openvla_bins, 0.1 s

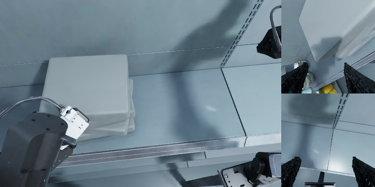R 349 -124 476, -12 -1 99, 97 -22 12, 94. L -211 78 439, -24 -30 92, 61 69 39, 66. Camera 677, 0 -46 -89

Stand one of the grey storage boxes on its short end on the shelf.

128 128 128 128 128 128 255 131 128 129 129 125 134 180
